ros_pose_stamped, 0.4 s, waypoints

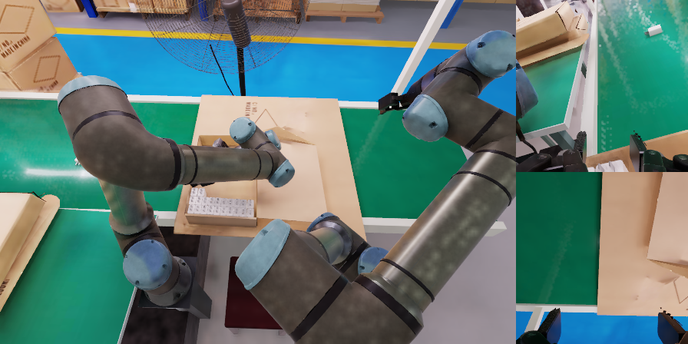R 378 -359 417, 49 2 -87, -3 100 0, 88. L 312 242 133, -20 86 -47, 91 -1 -41, 43. Camera -193 14 945, 56 1 -83, 3 -100 1
right_pose: {position: {x: 0.3777, y: -0.3589, z: 0.4167}, orientation: {x: -0.012, y: 0.968, z: 0.005, w: 0.252}}
right_gripper: {position: 0.0876}
left_pose: {position: {x: 0.3115, y: 0.2421, z: 0.1333}, orientation: {x: -0.679, y: -0.523, z: -0.214, w: 0.468}}
left_gripper: {position: 0.0431}

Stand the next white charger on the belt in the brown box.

left_pose: {position: {x: 0.3795, y: 0.3525, z: 0.1553}, orientation: {x: -0.657, y: -0.635, z: 0.002, w: 0.407}}
left_gripper: {position: 0.0577}
